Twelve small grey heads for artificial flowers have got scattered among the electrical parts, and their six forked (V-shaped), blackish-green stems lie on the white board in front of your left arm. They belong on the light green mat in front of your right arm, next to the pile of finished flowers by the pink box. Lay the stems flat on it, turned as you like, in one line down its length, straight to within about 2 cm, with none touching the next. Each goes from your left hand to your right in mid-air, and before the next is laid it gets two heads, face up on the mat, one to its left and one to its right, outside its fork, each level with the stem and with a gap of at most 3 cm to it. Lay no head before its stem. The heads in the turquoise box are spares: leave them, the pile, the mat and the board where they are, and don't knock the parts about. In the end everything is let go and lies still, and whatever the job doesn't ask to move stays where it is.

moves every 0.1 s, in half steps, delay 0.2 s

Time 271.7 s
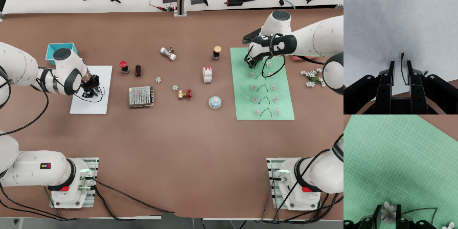C572 R609753407503600500587498550023e625612318 L393753367501600500534500594023e381596299

R492506520 L496504502
R492506520 L496504502
R490506520 L496504502
R490506520 L498504502
R490506520 L498504500
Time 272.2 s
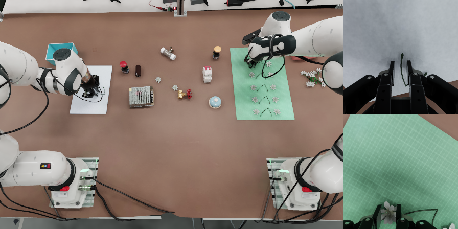C572 R609753408503600500587498550023e625612318 L393754368501600500535499594023e381597299

R492508518 L500504498
R496508514 L500504498
R498506508 L500504498
L500504498
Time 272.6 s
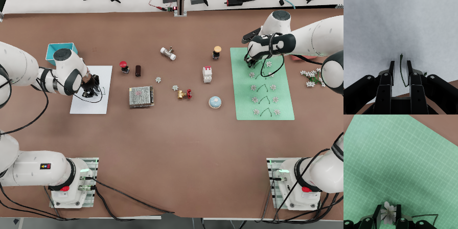C572 R608754409501600500587499550023e625613319 L393754368500600501536499593023e381597299

L500504498
R498496494 L500504498
R500496492 L500504498
R500496492 L500504498
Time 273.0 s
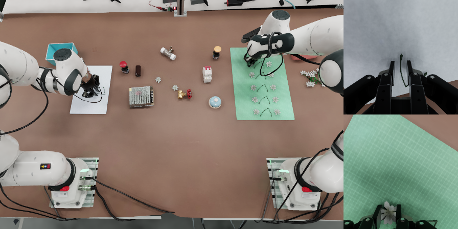C572 R608755411500600500587500550023e625614320 L393754368500600501536499593023e381597299

R502496494 L500504498
R500496494 L500504498
R500496494 L500504498
R500496494 L500504498
R500496496 L500504498
R500494496500500498522 L498504498500498500478
R500494496500500498523 L498502500500498500478
R496472494498502500522 L498502500500498500479
R490450496496504502517 L498496496500498500493
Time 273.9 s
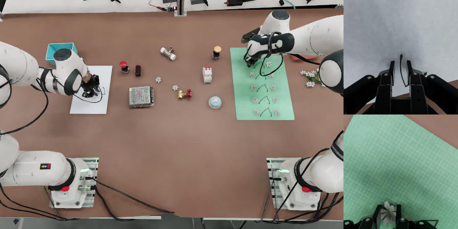C572 R608755410500600500587500550026e625614320 L393754368500600501536499593015e381597299

R460414491486514514500 L498496496
R432386487475524525500 L498496496
R402380482463534535500 L506474498500504498500
R390386484457538541500 L512450500500508494498
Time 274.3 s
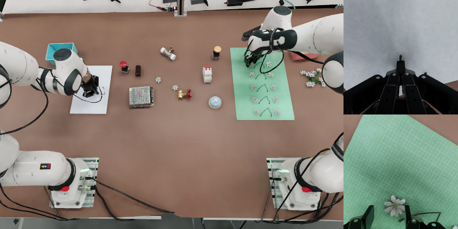C572 R605749408497600494588506547046e626612318 L393754368500600501536499593003e381597299

R386404486453544543500 L542420509500528482498
R384424490451546545500 L568392513503546470498
R382438492453546547500 L586380518503560462498
R380448495453546549500 L594382518505568458498
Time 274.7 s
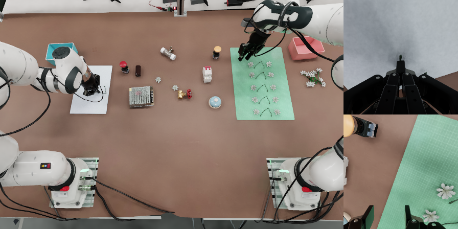C572 R588729403472592474590535527046e629610317 L396750369505600501543497590003e382596297

R380452497457546551500 L598396518505572456498
R380450495459548553500 L604410520505574454498
R382448494465548555500 L608422522505574452498
R384446488469548557500 L611428526505574450498
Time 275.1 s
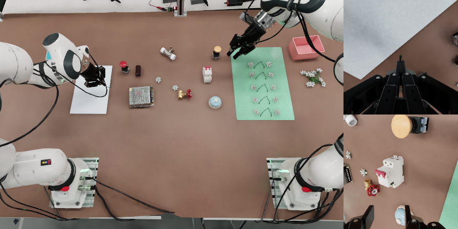C572 R568716399440572465577563498046e632611319 L410736373525597497569484571003e382592290

R390448480473548557500 L615432530507574448498
R396450476479546560500 L619436535507572446498
R395452474485548558500 L623436539513572444498
R391452472487548556500 L627434541519570444498
